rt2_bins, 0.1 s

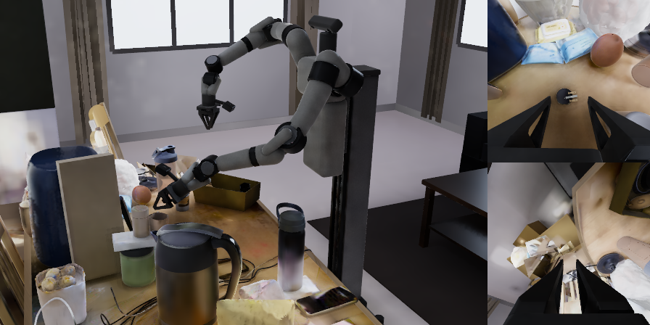R 306 -384 212, 0 1 -100, 66 75 1, 21. L 590 -30 59, 61 -45 -65, -63 -77 -6, 63. Camera 913 1703 845, -32 -88 -34, -94 34 0

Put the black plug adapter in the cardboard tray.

0 128 128 128 128 128 128 195 128 128 128 128 128 128 73
